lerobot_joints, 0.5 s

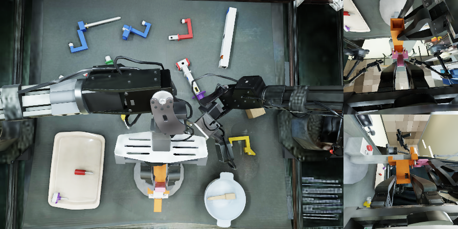R joints -15 16 38 117 73 120, -74 -6 174, -70 71 1, 0 -1 100, 36. L joints 6 24 -27 -45 95 -86, -112 -2 259, -70 0 -71, -2 -100 2, 19. Camera -3 -2 699, 7 -5 -100, 0 -100 5
{"right_j1.pos": -15.1, "right_j2.pos": 16.3, "right_j3.pos": 38.4, "right_j4.pos": 116.7, "right_j5.pos": 73.0, "right_j6.pos": 120.1, "right_grip.pos": 52, "left_j1.pos": 6.4, "left_j2.pos": 23.7, "left_j3.pos": -26.9, "left_j4.pos": -44.8, "left_j5.pos": 94.5, "left_j6.pos": -86.3, "left_grip.pos": 28}

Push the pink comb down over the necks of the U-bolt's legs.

{"right_j1.pos": -13.7, "right_j2.pos": 16.4, "right_j3.pos": 38.8, "right_j4.pos": 116.4, "right_j5.pos": 73.0, "right_j6.pos": 120.2, "right_grip.pos": 0, "left_j1.pos": 6.3, "left_j2.pos": 23.2, "left_j3.pos": -29.2, "left_j4.pos": -45.6, "left_j5.pos": 95.2, "left_j6.pos": -87.2, "left_grip.pos": 0}
